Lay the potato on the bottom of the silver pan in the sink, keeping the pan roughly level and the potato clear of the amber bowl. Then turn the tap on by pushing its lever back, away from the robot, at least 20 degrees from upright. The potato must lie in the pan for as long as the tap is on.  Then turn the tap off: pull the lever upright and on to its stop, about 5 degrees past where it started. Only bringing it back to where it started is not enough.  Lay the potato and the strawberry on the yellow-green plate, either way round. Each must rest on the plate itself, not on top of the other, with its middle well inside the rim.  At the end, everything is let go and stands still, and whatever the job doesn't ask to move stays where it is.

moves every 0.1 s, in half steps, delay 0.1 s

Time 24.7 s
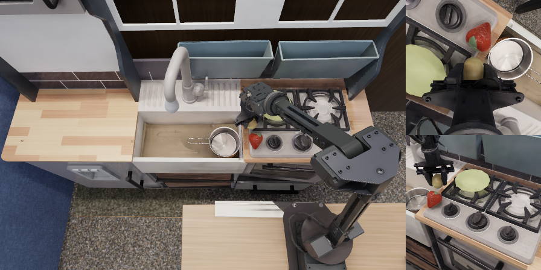C568 R530666325504600501411504454031

R566478529498526495490
R568476530501528494490
R564478528501526494490
R540486518502516496490
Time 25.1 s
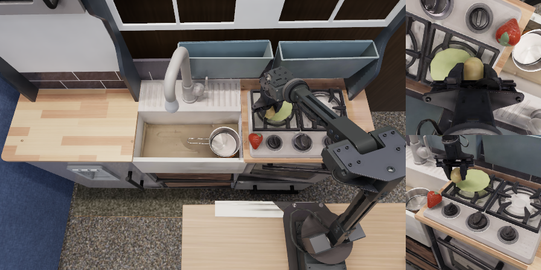C568 R542662330509600500406508468031

R533498514499516497490
R532506513497516496490
R535512515496518495490
R531512510496514495490
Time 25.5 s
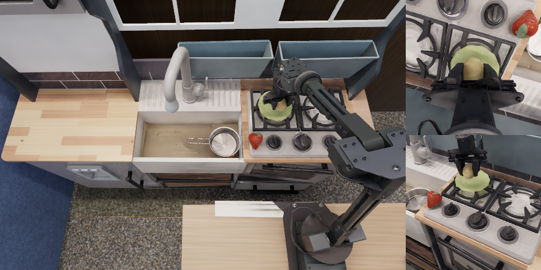C568 R548660334510599500403510477031

R518520505497510496490
R506522501498508499490
R501526498
R501524498498504499490
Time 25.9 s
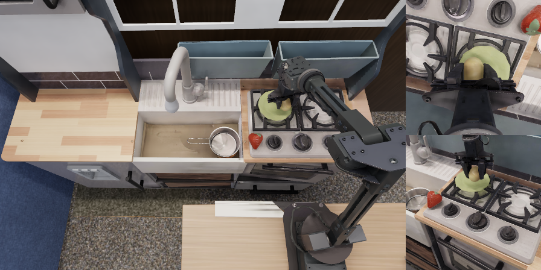C568 R551662334512599498403511481031

R501524498501506498490
R501518498
R499516497
R499518497
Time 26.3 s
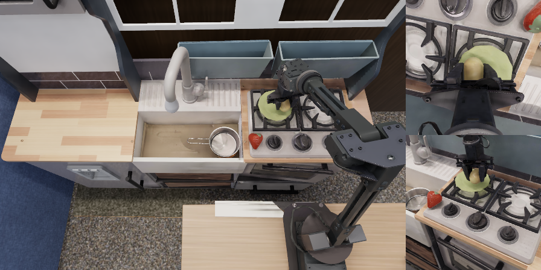C568 R551664335512599499402512483031

R500518496497502501514
R500514496497502501512
R499510497498502499509
R499510497
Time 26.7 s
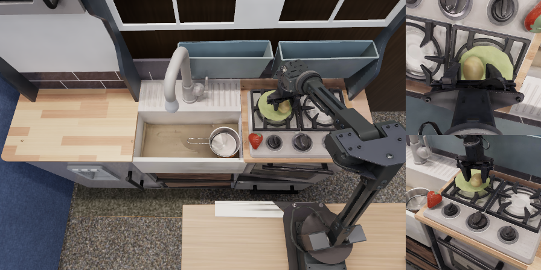C568 R551665335512599499402512483042

R499512497
R497510496
R499504497
hold
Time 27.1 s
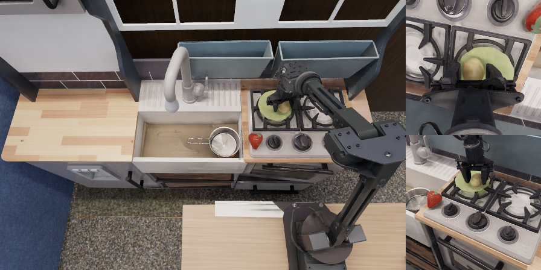C568 R551666334512599498402512484042

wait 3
R501472503
R502446505503502499500
R476446489500504500500
R453456474500506500500
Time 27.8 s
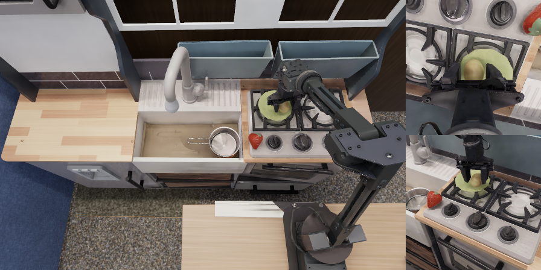C568 R551662333513599495402512487042

R444468465
R437482456497504501513
R438492447495512497513
R446494452496510500507
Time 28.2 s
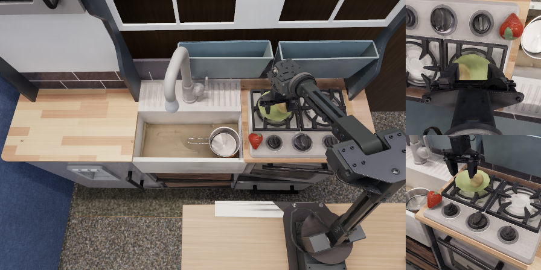C568 R542659326515599493401514496054

R449496456497508501500
R454498459496510500500
R458500463496506500500
R465500469497504501500
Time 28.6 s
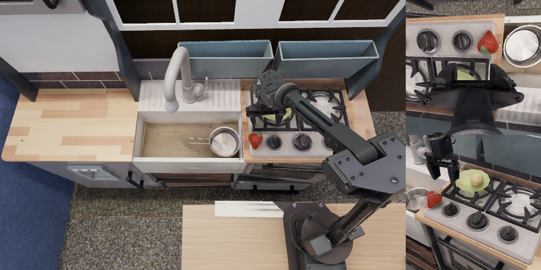C568 R534660319515598490401516503054

R475496479
R483502486498502504500
R487508486498504504500
R488510489499504502500
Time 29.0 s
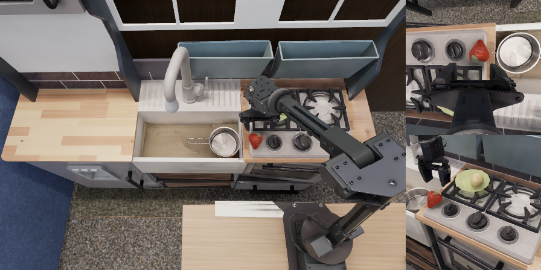C568 R532661316516598487401516505054

R487510491
R487510491499502502500
R488510489
R487510491497504501500
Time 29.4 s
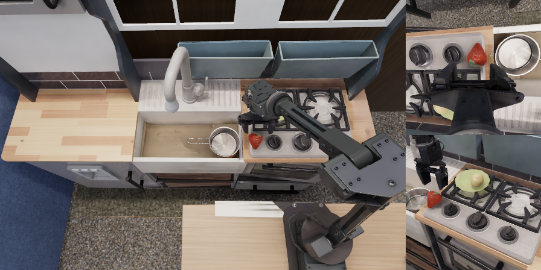C568 R531662315515598488402516507054

R489508492
R492504493
R493500496
R493500496
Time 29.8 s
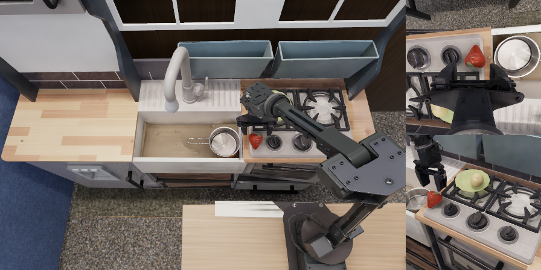C568 R530663314516598487402517508054

R493500496
R493500496
R496500498
hold
hold
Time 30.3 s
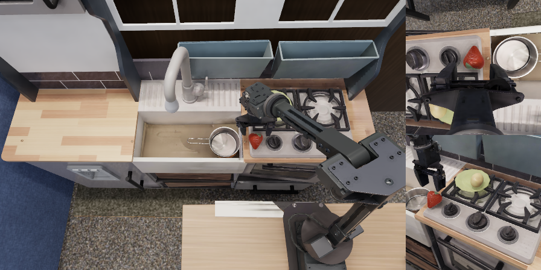C568 R530663314515598487402516509054

hold
R500520496
R502540492
R514546492498502499500
R522540498499504497500
R518524501
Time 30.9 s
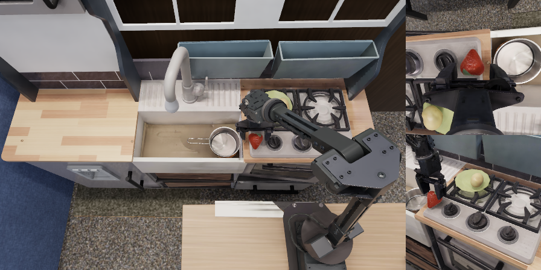C568 R530671313514598488402515508054

R511512501
R506506501500500500472
R505502503500500500472
R506500501501500498483
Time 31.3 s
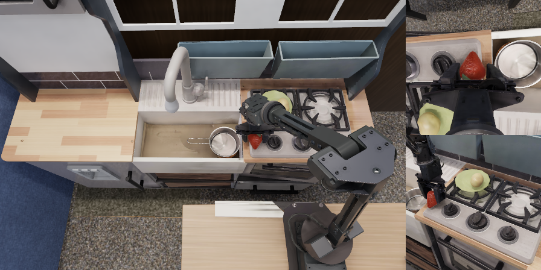C568 R530672313514598487402515508038

R506500501501500498489
R506502501500500500489
R506502501500500500490
R506472510
R508444518502498501490
R511432522
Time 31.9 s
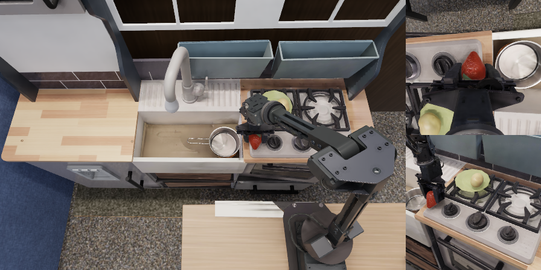C568 R531670312516598485402517508038

R509428530506500501490
R507454520
R505478512
R503490504
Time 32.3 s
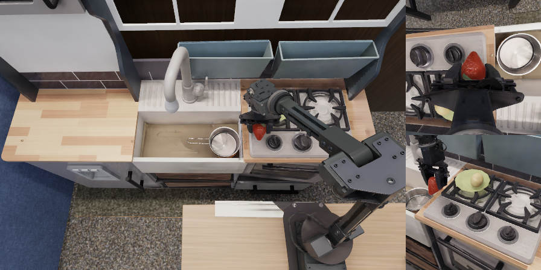C568 R532662316515598487402516509037

R503492504
R503492504
R503490504
R503494504
R501494503
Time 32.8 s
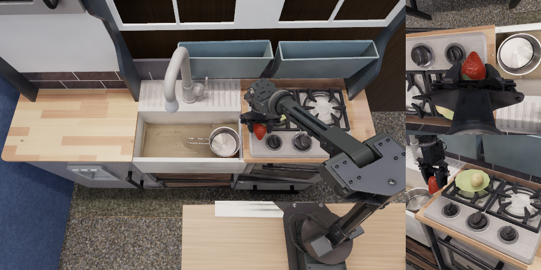C568 R532661316515598487402516508037

hold
hold
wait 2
R503504511501492503490
R506508522503484504490
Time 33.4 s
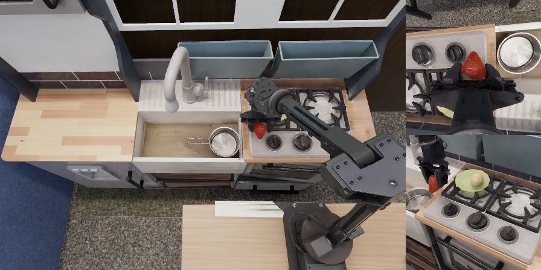C568 R533661316515598488401515505037

R513508535504476505490
R515506543504468505490
R518504546504468505490
R520504547503468506490
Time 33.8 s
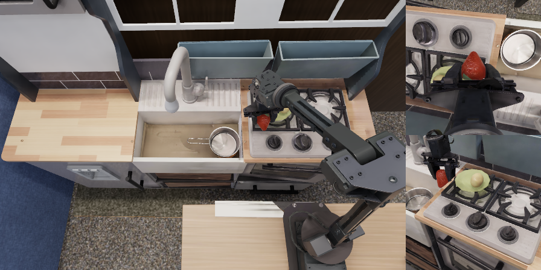C568 R535659324513599494402512483037

R520506547503468506490
R521506548506468506490
R518508546505468507490
R513510543502470508490
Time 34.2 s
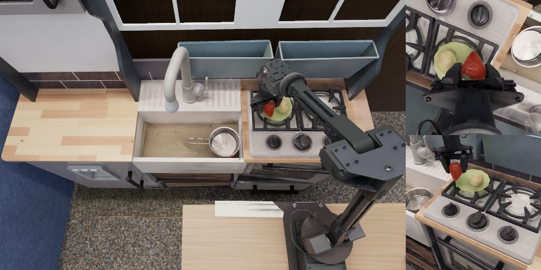C568 R539659333510599501410510458037

R506510526501484507490
R506514519501488507490
R504516523502482505490
R504516518502488505490
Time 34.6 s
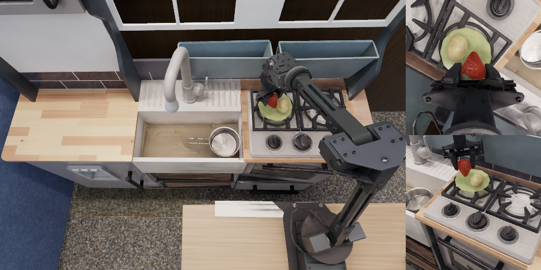C568 R541659338507600504417508444037

R502522505500496504490
R500524500498498504490
R497526496496496503490
R497526496
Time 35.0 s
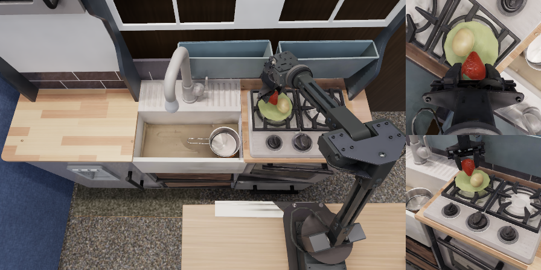C568 R542661340506600506420508441037

R497524494496498503490
R497524494
R496522495
R499518497498502504514
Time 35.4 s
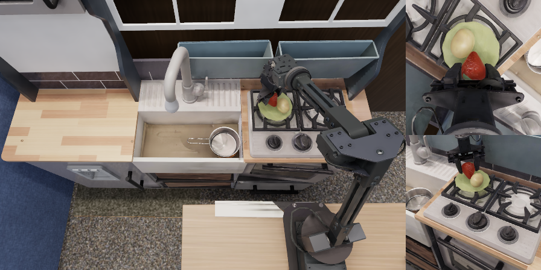C568 R542664340505600506421508440037

R497514496498502504512
R498512495497502501508
R498514495
R496512495
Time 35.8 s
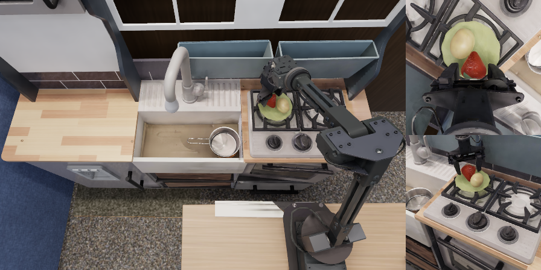C568 R542664340505600505421507439048

R496508498
R496504498
hold
hold
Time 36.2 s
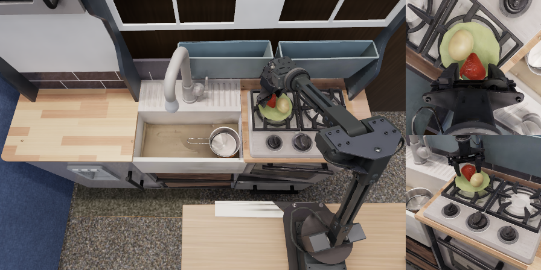C568 R542665340505600505421507440048

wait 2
R500466500
R500434500502500501500
R522414489
R543402480504500502500
R555416475
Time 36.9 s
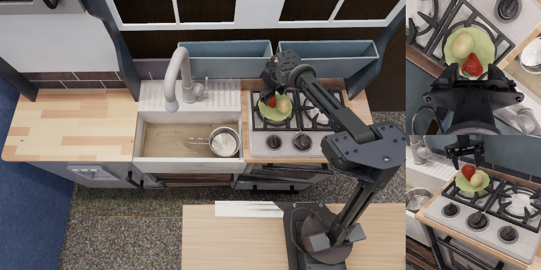C568 R544654337505600503421505439048

R555432478
R534460489
R516482495
R505492498
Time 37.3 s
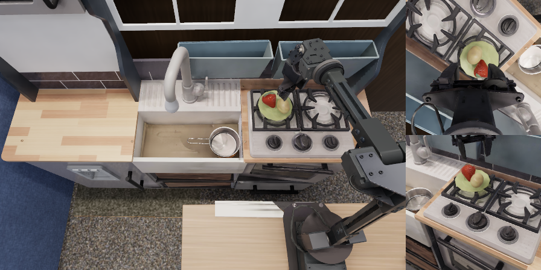C568 R551646335504600504420506440048

R502494496
R504492497
R504494497
R503494499
R503496499
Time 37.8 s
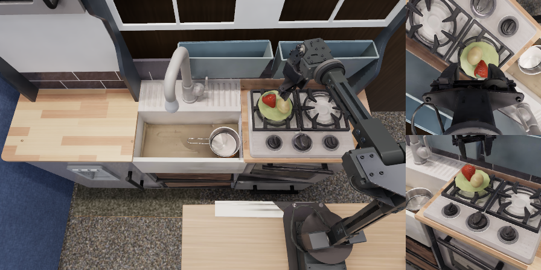C568 R551646334504600504420506440048

hold
hold
hold
hold
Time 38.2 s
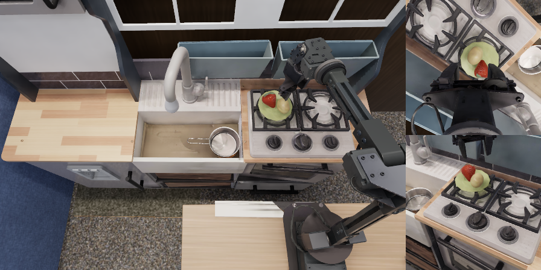C568 R551645334504600504420506440048

hold
hold
hold
hold
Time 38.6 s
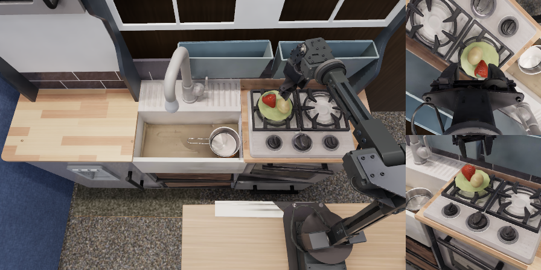C568 R551645334504600504420506440048

hold
hold
hold
hold
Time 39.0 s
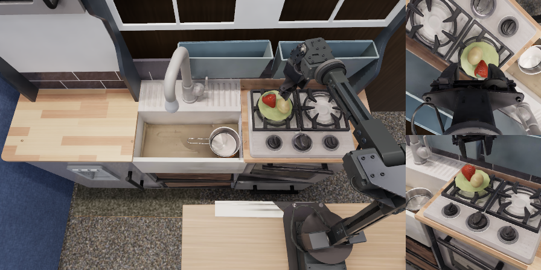C568 R551645334504600504420506440048

hold
hold
hold
hold
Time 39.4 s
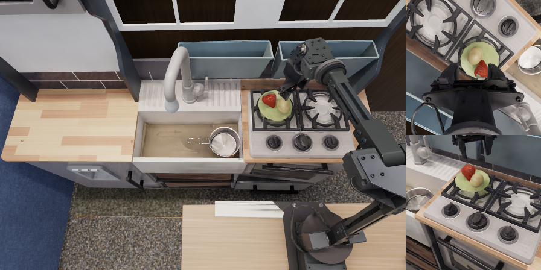C568 R551645334504600504420506440048

done
